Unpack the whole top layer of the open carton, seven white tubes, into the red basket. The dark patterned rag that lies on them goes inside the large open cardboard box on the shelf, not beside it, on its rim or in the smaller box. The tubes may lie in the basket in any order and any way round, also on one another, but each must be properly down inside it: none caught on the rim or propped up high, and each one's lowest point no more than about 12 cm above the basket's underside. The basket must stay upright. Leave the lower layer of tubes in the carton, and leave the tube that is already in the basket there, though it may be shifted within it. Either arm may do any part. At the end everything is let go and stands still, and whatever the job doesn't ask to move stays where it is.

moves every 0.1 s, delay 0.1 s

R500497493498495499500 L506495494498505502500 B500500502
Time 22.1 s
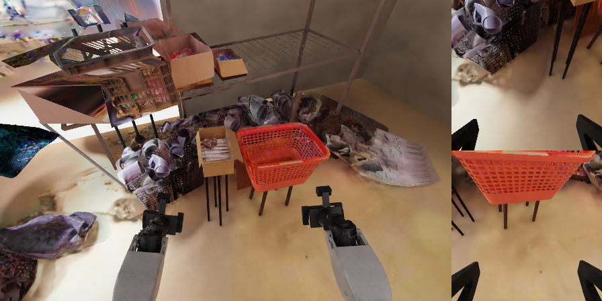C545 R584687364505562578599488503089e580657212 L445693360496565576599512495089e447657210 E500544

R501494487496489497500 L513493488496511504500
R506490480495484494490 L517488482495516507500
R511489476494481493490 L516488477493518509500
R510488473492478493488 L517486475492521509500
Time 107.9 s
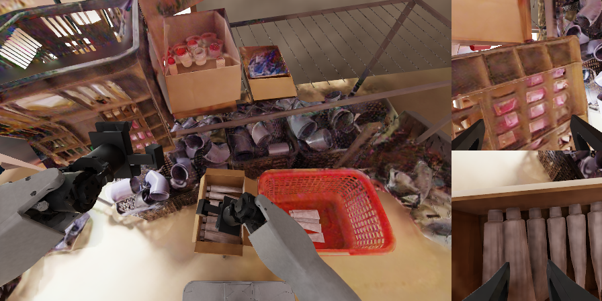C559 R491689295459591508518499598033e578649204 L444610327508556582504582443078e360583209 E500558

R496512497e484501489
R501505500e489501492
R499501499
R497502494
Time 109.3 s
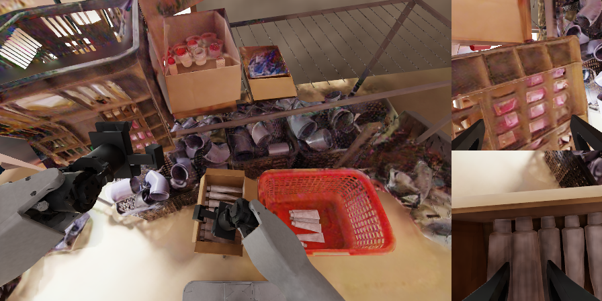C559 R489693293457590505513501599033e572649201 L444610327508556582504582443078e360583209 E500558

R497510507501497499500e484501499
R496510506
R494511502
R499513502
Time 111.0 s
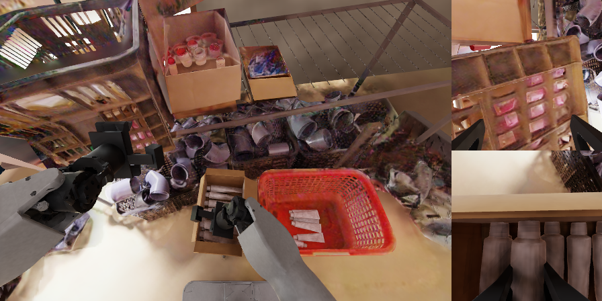C559 R488691294458591502510502599024e566650200 L444610327508556582504582443078e360583209 E500558

R502462505e494501502
R500470503
R499476503
R501488503
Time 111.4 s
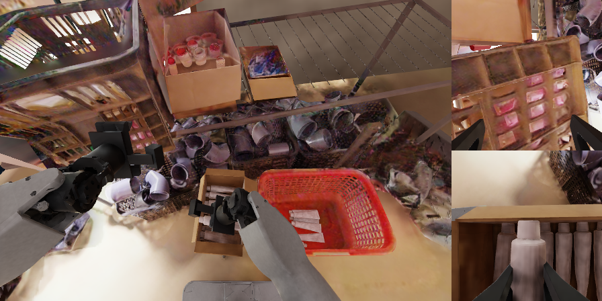C559 R488679295458591503510502599024e566650201 L444610327508556582504582443078e360583209 E500558

R501495503e497501500
R501498501e496501498
hold
hold
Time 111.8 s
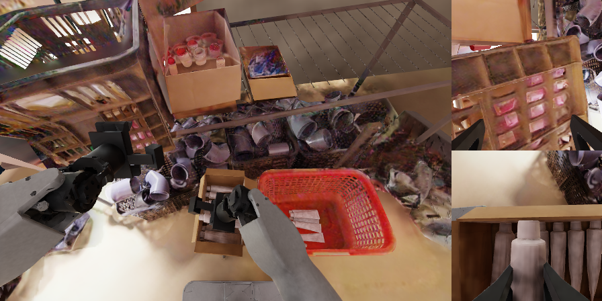C559 R488678296458591504510501599024e565650202 L444610327508556582504582443078e360583209 E500558

hold
hold
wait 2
R511498500
R521494500
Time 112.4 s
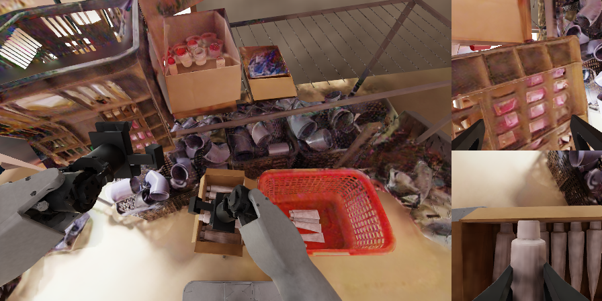C559 R489677296458590504510501599024e567650202 L444610327508556582504582443078e360583209 E500558

R538491501
R551492502
R561497507499499497490
R564501512498498497490
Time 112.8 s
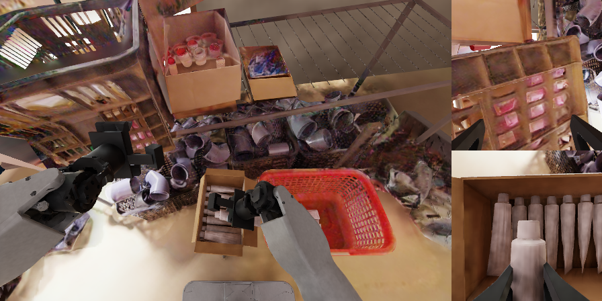C559 R507673297458591503510501600024e577649201 L444610327508556582504582443078e360583209 E500558

R565504517497498497490
R566506520498498496490e558490522
R564506521498497496490e565486526
R571506523498497496490e568481527
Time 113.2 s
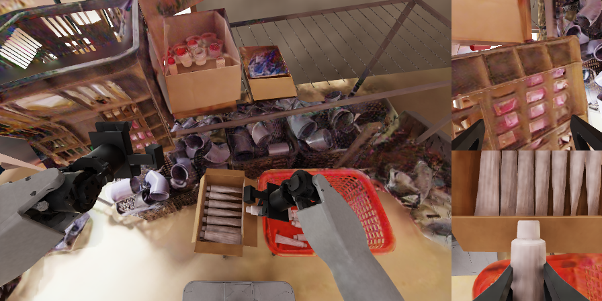C559 R529674301460591497506506600024e593646206 L444610327508556582504582443078e360583209 E500558

R580507528498497495490e566478526
R585508530498498495490e564474525
R581514528497498495490e557474523
R577520525497498495490e549474520
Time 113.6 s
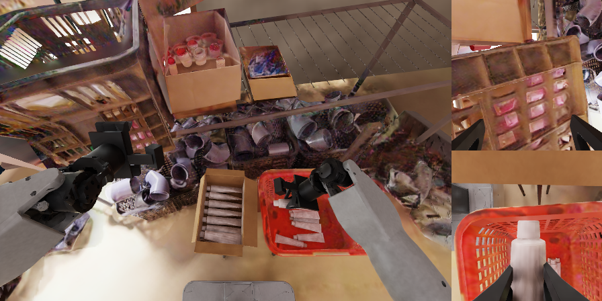C559 R555678309463593491502510599024e613639213 L444610327508556582504582443078e360583209 E500558

R569532522497499494490
R558539518497499495490
R540550512496499497490e513491515
R529557507496499498490e508494517
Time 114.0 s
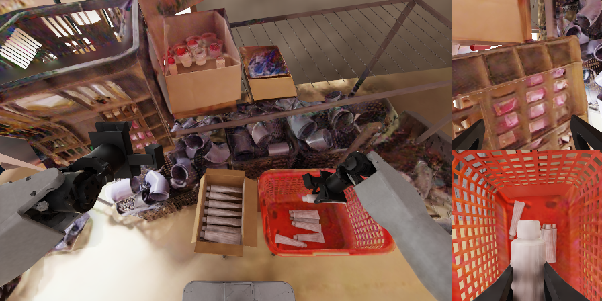C559 R578694316469594487501514599024e623633219 L444610327508556582504582443078e360583209 E500558

R524561504496499496490
R519561507497501496490
R507563505498501498490
R496566500497500500490
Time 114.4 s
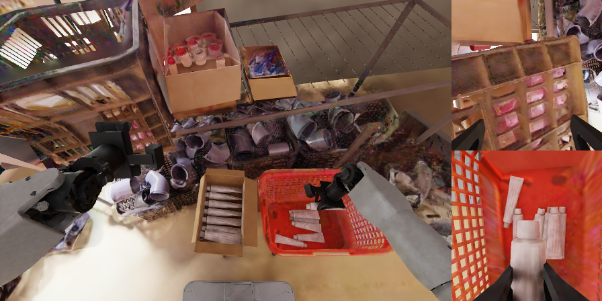C559 R588719316474595481501520598023e620634225 L444610327508556582504582443078e360583209 E500558

R496566498497500499490
R499565501497500498490
R499560503497500498490
R498556505
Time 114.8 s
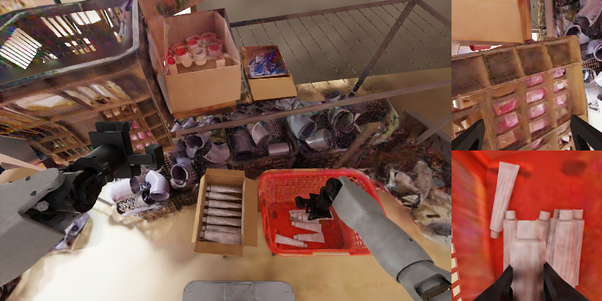C559 R588747313477594476500525597023e608638233 L444610327508556582504582443078e360583209 E500558

R497544506499501499490
R497534505
R497523507
R497518508
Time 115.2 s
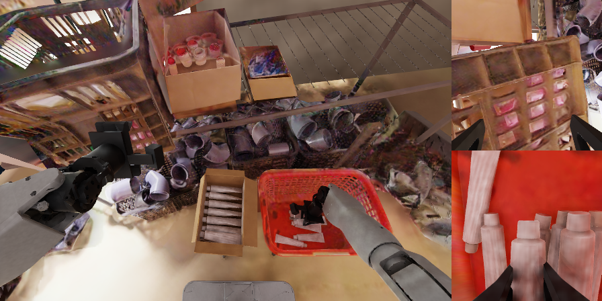C559 R588762312477594475501526596023e597639244 L444610327508556582504582443078e360583209 E500558

R498509506500500500514
R498502505500500500514
R499500504501499500511
hold
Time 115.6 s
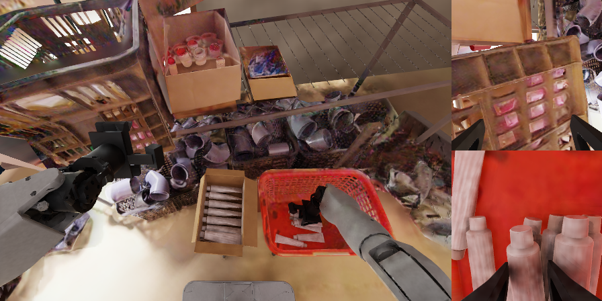C559 R587764314477594475501526597035e593639248 L444610327508556582504582443078e360583209 E500558

hold
R500501502
hold
hold
